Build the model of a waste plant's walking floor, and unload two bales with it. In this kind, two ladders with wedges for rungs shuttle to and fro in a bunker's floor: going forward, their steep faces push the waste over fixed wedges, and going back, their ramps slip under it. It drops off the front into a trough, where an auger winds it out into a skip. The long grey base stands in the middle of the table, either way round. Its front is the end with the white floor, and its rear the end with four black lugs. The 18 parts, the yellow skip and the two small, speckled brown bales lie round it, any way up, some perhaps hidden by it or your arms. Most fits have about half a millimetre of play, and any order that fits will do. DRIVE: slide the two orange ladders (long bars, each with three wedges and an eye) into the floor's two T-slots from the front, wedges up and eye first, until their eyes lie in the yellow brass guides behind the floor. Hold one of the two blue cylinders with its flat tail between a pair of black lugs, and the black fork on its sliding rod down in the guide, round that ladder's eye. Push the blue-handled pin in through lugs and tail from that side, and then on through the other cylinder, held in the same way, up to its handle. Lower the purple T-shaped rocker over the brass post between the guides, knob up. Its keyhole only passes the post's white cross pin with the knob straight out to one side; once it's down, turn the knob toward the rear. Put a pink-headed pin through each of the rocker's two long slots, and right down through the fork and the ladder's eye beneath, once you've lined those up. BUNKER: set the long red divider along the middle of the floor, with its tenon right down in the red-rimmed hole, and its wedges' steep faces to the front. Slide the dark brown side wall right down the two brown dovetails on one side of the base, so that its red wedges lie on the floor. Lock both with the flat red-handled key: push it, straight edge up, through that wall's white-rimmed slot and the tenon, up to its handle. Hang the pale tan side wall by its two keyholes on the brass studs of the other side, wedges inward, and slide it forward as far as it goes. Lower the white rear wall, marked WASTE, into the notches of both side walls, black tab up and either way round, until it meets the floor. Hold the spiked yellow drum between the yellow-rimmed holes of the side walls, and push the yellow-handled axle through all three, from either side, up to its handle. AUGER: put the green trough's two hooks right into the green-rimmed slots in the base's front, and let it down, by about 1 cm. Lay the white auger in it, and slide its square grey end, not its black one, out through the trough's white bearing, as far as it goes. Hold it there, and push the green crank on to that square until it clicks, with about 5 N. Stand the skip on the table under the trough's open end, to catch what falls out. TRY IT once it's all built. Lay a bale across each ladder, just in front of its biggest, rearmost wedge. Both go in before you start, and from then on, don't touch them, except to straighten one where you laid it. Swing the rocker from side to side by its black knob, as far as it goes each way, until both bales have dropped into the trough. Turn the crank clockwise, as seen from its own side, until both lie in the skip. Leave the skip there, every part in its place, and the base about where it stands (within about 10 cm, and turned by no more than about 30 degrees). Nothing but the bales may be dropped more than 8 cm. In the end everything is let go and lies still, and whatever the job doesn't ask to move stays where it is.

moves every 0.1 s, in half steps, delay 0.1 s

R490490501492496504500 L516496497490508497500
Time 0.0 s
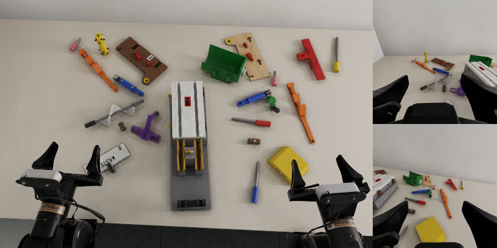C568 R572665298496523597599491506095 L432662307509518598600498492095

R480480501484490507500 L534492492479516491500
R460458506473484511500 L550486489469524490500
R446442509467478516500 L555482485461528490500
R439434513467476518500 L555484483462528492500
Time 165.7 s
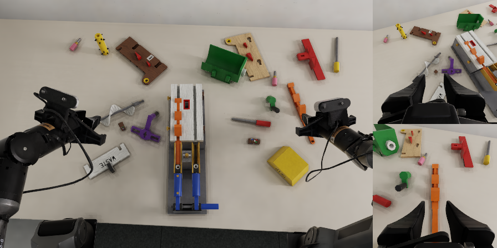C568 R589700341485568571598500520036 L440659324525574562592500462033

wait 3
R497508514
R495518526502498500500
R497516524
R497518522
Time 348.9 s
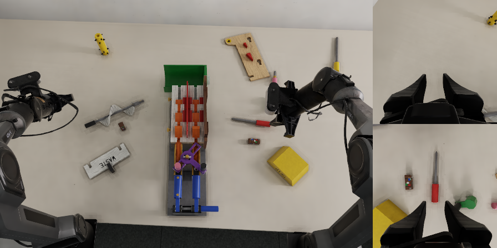C568 R561699338469595505516500599031 L396695350480585548593502536029

L495508478495458472500
L497506478495458472500
L499506480495458472500
L501504480494458470500
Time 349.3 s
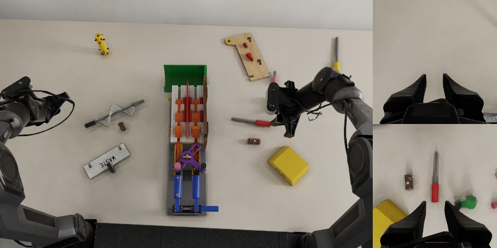C568 R561699338469595505516500599031 L395697345483590540582490557029

L503504482494458470500
L507504482494460470500
L511502481494460470500
L511502481492460470500
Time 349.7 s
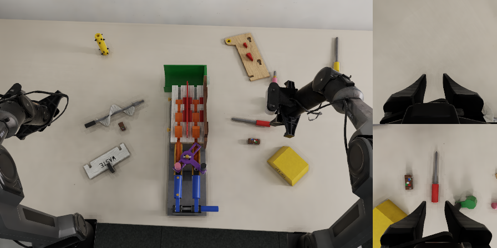C568 R561699338469595505516500599031 L396698341489594533564482574029

L513500483492460470500
L515500485494460470500
L519498487494460470500
L521498489492460470500
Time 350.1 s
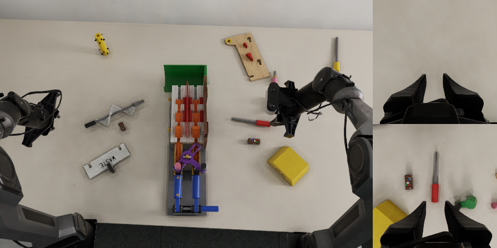C568 R561699338469595505516500599031 L398699337497596527542477588029

L523496489492462470500
L524494491492462468500
L526492493492462468500
L526490495492462468500
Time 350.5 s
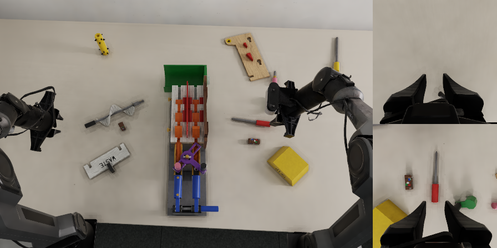C568 R561699338469595505516500599032 L402699334507597523518476595029

L528490497492462466500
L530490496492462466500
L532488498490464466500
L534486500490464466500
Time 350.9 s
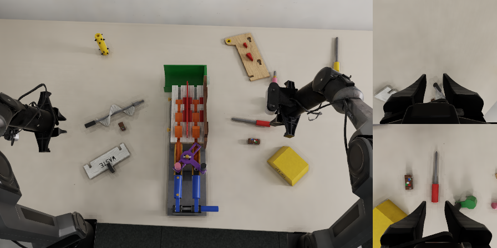C568 R561699338469595505516500599032 L407698333519596521493480598029

L534486502490464464500
L534486504490464464500
L536486508490466462500
L537488510490468464500
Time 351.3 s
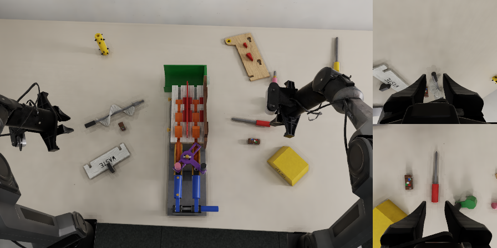C568 R561699338469595505516500599032 L412695332531592522470488595029

L528492508493478472500
L521502509493486482500
L517510509495492488500
L515514509497496490500
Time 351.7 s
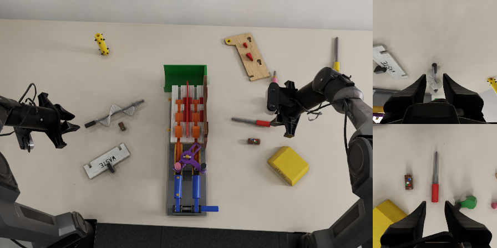C568 R561699338469595505516500599032 L416694333540589523457496590029

L515514509498496492500
L517516509498496494500
L517518509498496494500
L512516505498498494500
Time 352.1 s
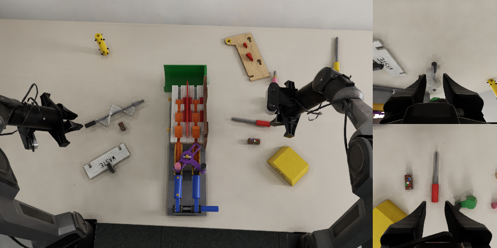C568 R561699338469595505516500599032 L418696334543587523454499589029

L508512502
L506510500
L506508500
L506508500
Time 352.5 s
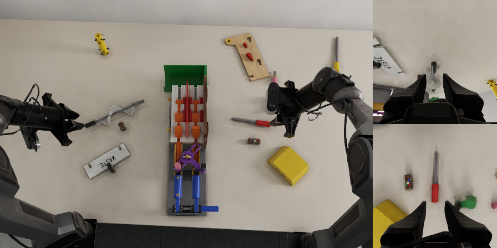C568 R561699338469595505516500599032 L418696335543587523453500588029

L506508500
L504506500
L502504500
hold
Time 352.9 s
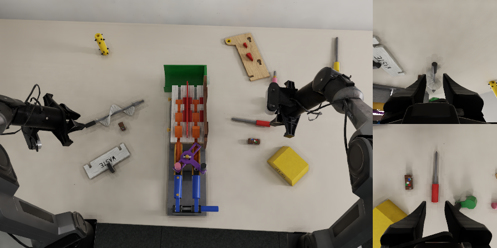C568 R561699338469595505516500599032 L419697335544587523453501588029

hold
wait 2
R494518500498500500500 L508516504
R490532503496502500500 L516530507498502500500
R492530502 L514526507
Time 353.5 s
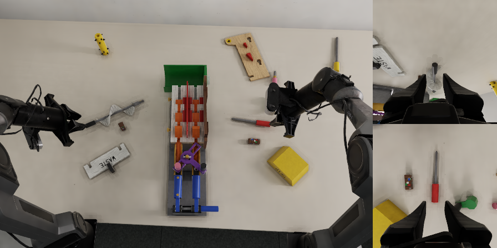C568 R561700338469595504516501599032 L420699335545587522454501589029

R490528501 L512524507
R488524501496502502500 L510522507
R488518501 L508516506
R490518501 L508516506
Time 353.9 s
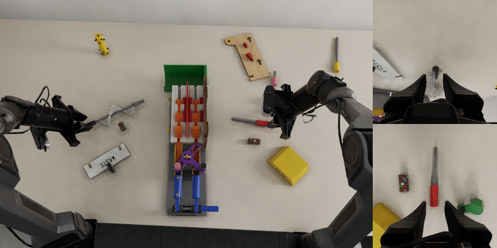C568 R560705338469595503517502599032 L422703336545587521454502589029

R490514503 L506514506
R490514505 L506516506
R490516503 L506516506
R490516501 L506516504
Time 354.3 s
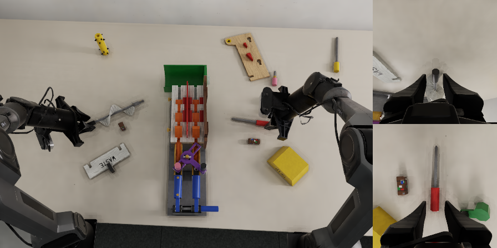C568 R559708338469595502517503598032 L424705337545587521454502589029

R490516499 L506516504
R490512499 L506512504
R492508500 L502506504
R494504500
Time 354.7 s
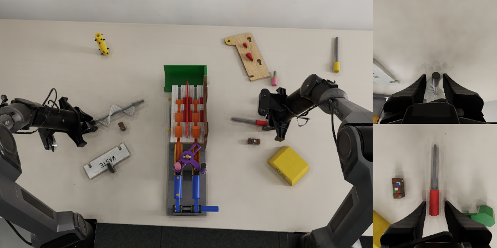C568 R558710339469595503518503598032 L425708337545587521454502589029

R496500500
R496500500
R496500498
R496500500
hold
R498500500500498500474 L500500500500500502471
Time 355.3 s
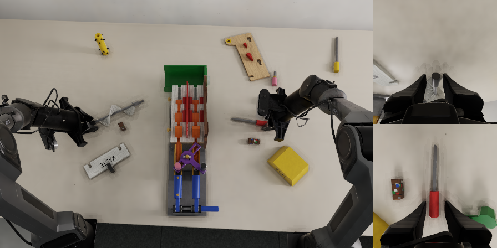C568 R558711339469595503518503598032 L425708338545587521454502589029

R498500500500498500474 L500500500500500502471
R500500500500500500487 L500500500500500500485
R500500500500500500491 L500500500500500500488
R500500500500500500491 L500500500500500500488
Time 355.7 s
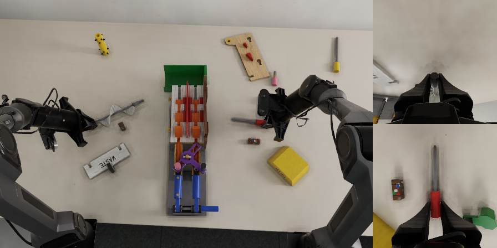C568 R557711339469595503517503598016 L425708338544587521454502589012

R500500500500500500491 L500500500500500500488
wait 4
R500484500 L500484500
R500468500 L500470500
R498454500 L500456500
R498442502 L502446502
R483436515504492500490 L509438516504506500490
R467436522506484500490 L515434527506510502490
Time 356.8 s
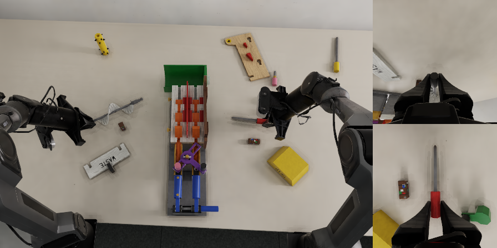C568 R557706338468595502517504598016 L425703337544587521454502589012

R447444529508478502490 L528434545510516501490
R437454529508476502490 L537438554512520503490
R439462527508478502490 L539444554512520503490
R447478517504486500490 L545450554512522503490
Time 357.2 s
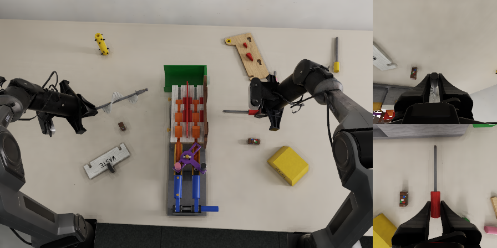C568 R548699343467594502505499600016 L429695345544587522462496592012

R452488507500492500490 L551456555510522501490
R456492504 L557462555510522501490
R472492503 L561466553510522501490
R488492503 L565466549510522501490
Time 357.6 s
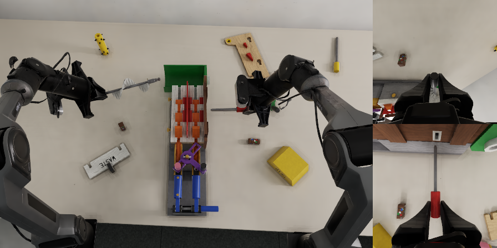C568 R540698345466594501500498600016 L437688354545586523474488596012

R500494502 L567466547510522501490
R504494502 L570468544510522501490
R504494502 L572472542512522501490
R504494502 L574474538512522501490
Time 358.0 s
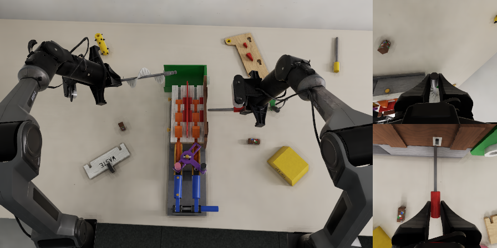C568 R539697344466594501500499600016 L449684363547585523486482597012

R504494502 L549480525506514500490
R502496502 L543488520506512500490
R502496502 L541494518506512500490
L541496518506512500490
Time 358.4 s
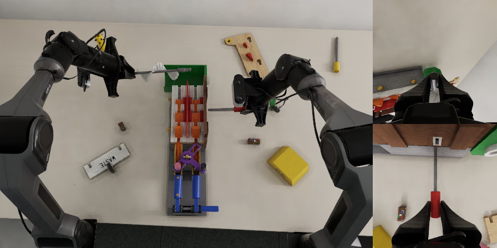C568 R539697345467594501500499600016 L458683367549584522495477597012

L539494518506512500490
L529492514506508500490
L517498511506506500490
L509504510
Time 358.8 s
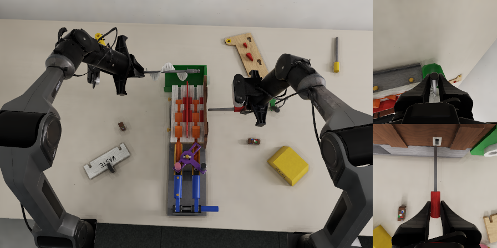C568 R539697345467594501500499600015 L464684368550584520500477597012

L505508510
L505510510
L504510508
L504514506
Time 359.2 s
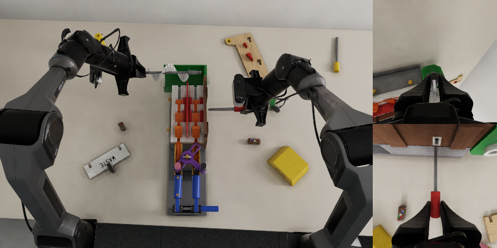C568 R539697345467594501500499600015 L464686369550584521502475597012

L504510504
L504504502
hold
hold
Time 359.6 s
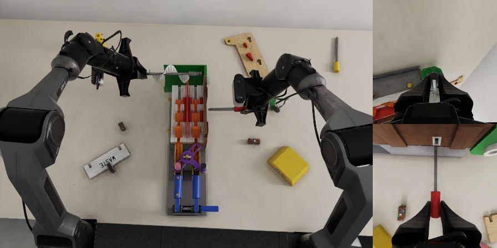C568 R539697345467594501500499600015 L465688369550584521502475597012

L502496502
L500496502
hold
hold
hold
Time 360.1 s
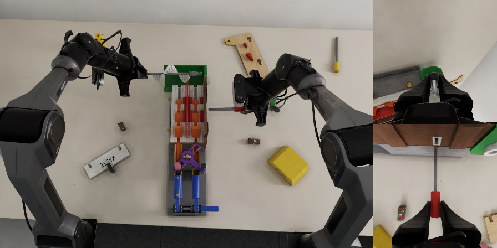C568 R539697345467594501500499600015 L465687369550584521502475597012

hold
R496500498496502500490
R492500498492506502490
R488502497492506502490
R486506495492504500490
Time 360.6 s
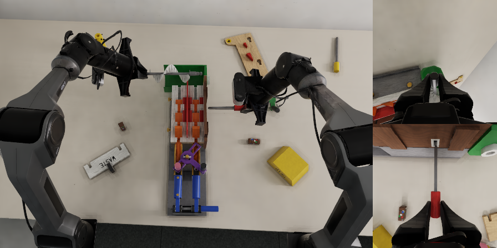C568 R539696345466594501502500600015 L465687369550584521502475597012

R482510495494502500490
R480510495
R478510493
R476508495
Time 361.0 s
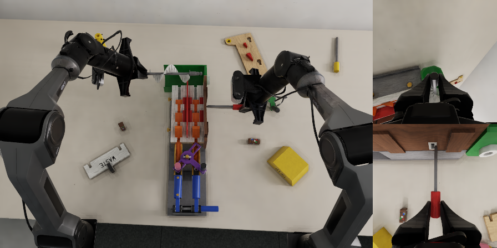C568 R537696345466594500504502600015 L465687369550584521502475597012

R476508495
R474508495
R476510495
R476510495
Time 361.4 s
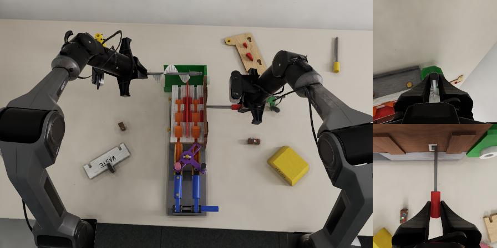C568 R537695345467595500504502600015 L465687369550584521502475597012

R476510495
R476510495
R476510495
R476508495
R476508495
R478506495
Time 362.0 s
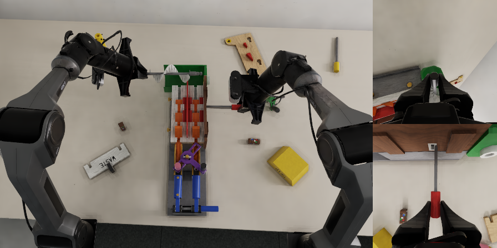C568 R537696345468595499504502600015 L465687369550584521502475597012

R480504495
R480504493
R480504493
R480504493
R480504493
R480504493
R480504493
R480504493
R480504493
R486504495
R494504494
R498506496
R504506498
R504506500
R508504500
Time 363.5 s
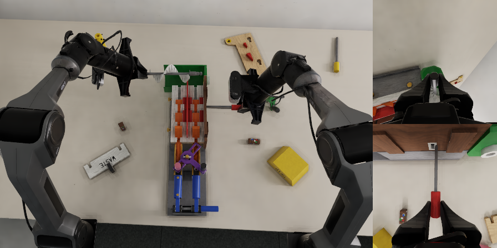C568 R537696345468595499504502600015 L465687369550584521502475597012

R512504499
R514504495
R516504493
R514504493
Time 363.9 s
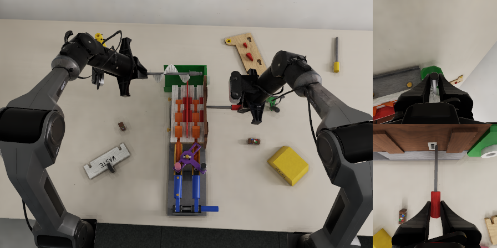C568 R537697345467594499504503600015 L465687369550584521502475597012

R514502493
R514502495
R514502495
R514502495
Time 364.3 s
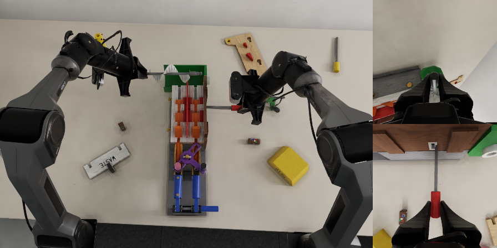C568 R537697345466594498504503600015 L465687369550584521502475597012

R512500497
R510498499
R510496503
R510496503
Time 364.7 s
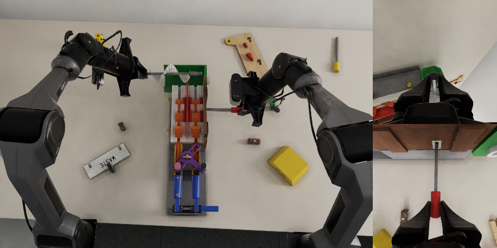C568 R537698344466594497503504600015 L465687369550584521502475597012

R506496504
R504498502
hold
hold
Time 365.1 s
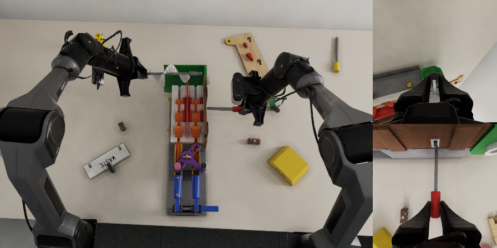C568 R538697344466594498503503600015 L465687369550584521502475597012

R498500498
R498500498502498498490
R494500498
R492502498
R488502497
R486502497
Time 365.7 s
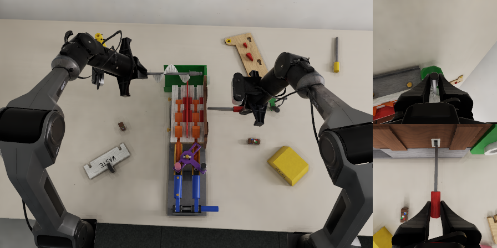C568 R538697344466594498503503600015 L465687369550584521502475597012

R486502497
R486502499
R488502499
R490502501
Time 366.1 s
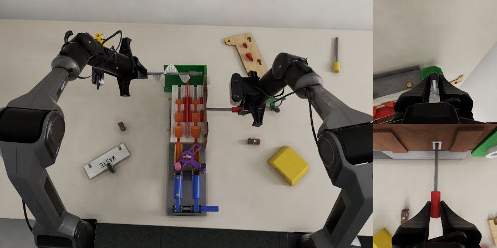C568 R537697344466594498502503600015 L465687369550584521502475597012

R492502500
R492500500
R492500500
R492502500
R494500500
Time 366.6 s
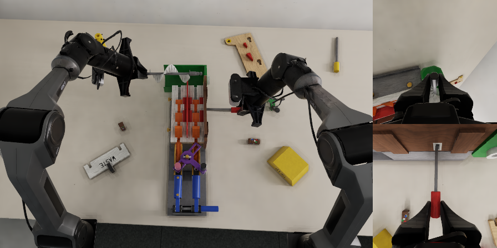C568 R536697344467594498503503600015 L465687369550584521502475597012

hold
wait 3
R494500502
R488500503
R484500503
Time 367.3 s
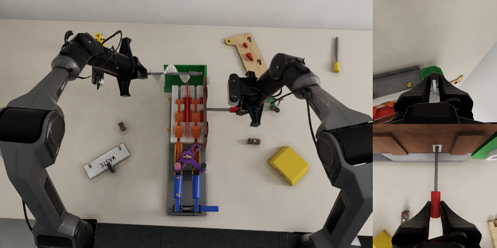C568 R535697344467594498502503600015 L465687369550584521502475597012

R484502503
R482502503
R476502501
R470502502
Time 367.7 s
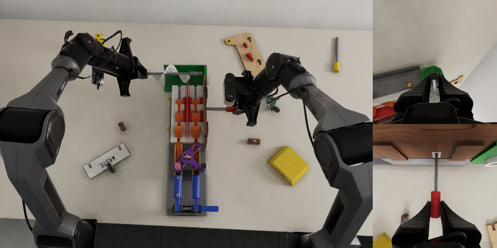C568 R533697344467594499502502600015 L465687369550584521502475597012

R466502502
R468502502
R472502501
R476502501
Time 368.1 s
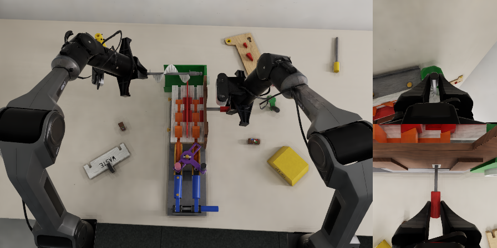C568 R528697344467595498502502600015 L465687369550584521502475597012

R480502501
R482502501
R482502501
R482502501
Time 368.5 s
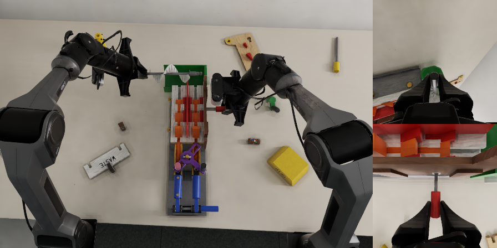C568 R525697344467595498502502600015 L465687369550584521502475597012

R482502501
R488502501
R492502500
R496502500
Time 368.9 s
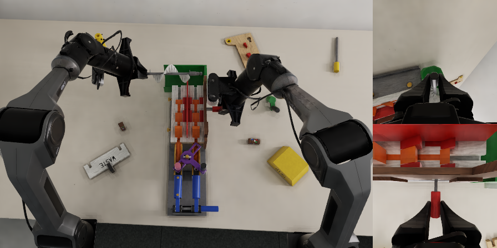C568 R523697344467595498502502600015 L465687370550584521502475597012

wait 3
R492502500500500502490
R486502501
R482502501
R480500499500500504490
